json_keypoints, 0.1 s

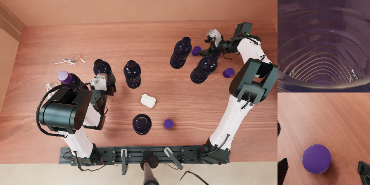R 549 -320 59, 45 61 -65, 82 -58 2, 91. L 377 203 75, 97 -9 -24, -9 -100 0, 75. Camera 58 28 787, 31 1 -95, -2 -100 -2
{"right": {"points": [494.9, -393.2, 136.8, 503.4, -287.9, 57.4, 594.1, -351.7, 60.0]}, "left": {"points": [260.8, 214.0, 104.5, 372.1, 155.6, 75.4, 381.1, 250.3, 75.2]}}

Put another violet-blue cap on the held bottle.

{"right": {"points": [493.3, -386.0, 128.2, 498.5, -278.5, 51.3, 589.9, -341.7, 49.5]}, "left": {"points": [260.7, 213.8, 104.6, 372.3, 158.5, 75.6, 380.8, 247.1, 75.4]}}
